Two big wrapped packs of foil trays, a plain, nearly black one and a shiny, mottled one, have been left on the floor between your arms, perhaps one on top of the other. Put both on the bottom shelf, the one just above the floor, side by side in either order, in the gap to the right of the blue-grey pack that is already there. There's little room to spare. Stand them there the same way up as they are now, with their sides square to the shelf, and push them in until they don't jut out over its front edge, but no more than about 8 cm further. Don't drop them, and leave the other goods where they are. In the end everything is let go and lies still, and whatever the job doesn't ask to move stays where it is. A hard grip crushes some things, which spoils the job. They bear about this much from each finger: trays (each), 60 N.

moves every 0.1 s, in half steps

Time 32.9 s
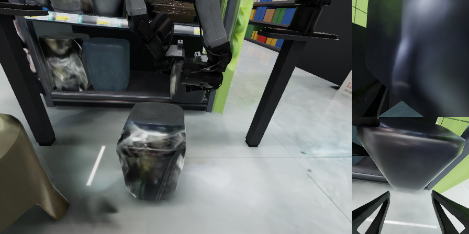C532 R528566423488546588598491518084 L498559455540567562508565425082

R511498526501514510500 L533490502502500493500
R513498526500512508500 L532492502502500493500
R510498524498510509500 L532490502502500493500
R510500522498510509500 L532492502502500493500
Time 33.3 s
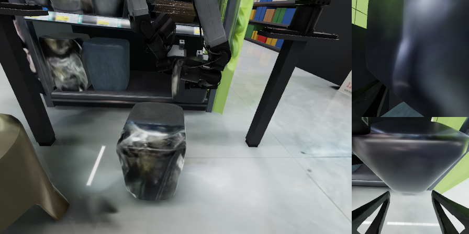C532 R528566426490546588599498512084 L500559456540567563509565425082

R512500522499510504500 L531492500502500493500
R510500516500506502500 L527492499503500495500
R507498511 L525492500503500495500
R506498507 L522492498503500495500
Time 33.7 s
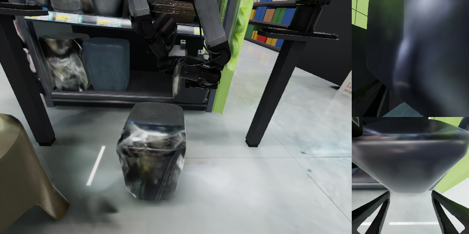C532 R529566428492547588600500510084 L501559456540567563509565425082

R506498507 L522492498502500493500
R505498505 L522492498502500493500
R505498505 L522492498
R503498505 L518492499
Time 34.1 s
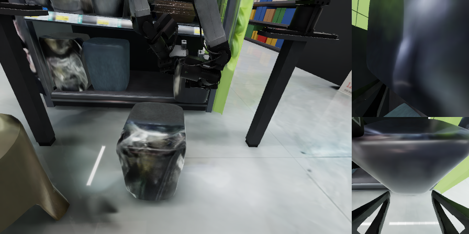C532 R529566428492547588600500509084 L502559456540566563509566425082

R503498505 L513492501
R503498503 L509492502
L507494502
L507494502
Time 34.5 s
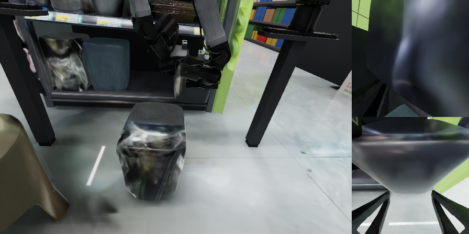C532 R530566428492547588600500509084 L503559455541566563510566425082

L505494503
L502494501
L502496501
L500496502
hold
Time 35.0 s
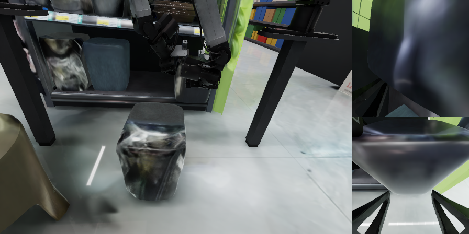C532 R530566429493546588600499509084 L503559455541565563510566425083

hold
hold
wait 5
R498500517 L472498489501508504500
R496500532 L446498477503514505500
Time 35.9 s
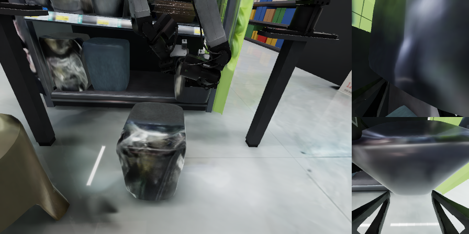C532 R529566430491545589600503508084 L502559454544564563511566426083

R503500536499500494500 L437500471502518510500
R506504546499498488500 L427498465504520515500
R500506556497496488500 L427486465506522515500
R499508554497496486500 L434484469506520515500
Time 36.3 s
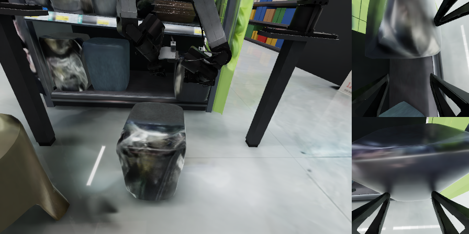C532 R529565439492544590600505506084 L493560447549564559501567426083

R497508563496494485500 L438488460506522517500
R491510568495492487500 L438488450508522516500
R490510565495492487500 L442490453508520515500
R485510564495492489500 L446492444506522517505
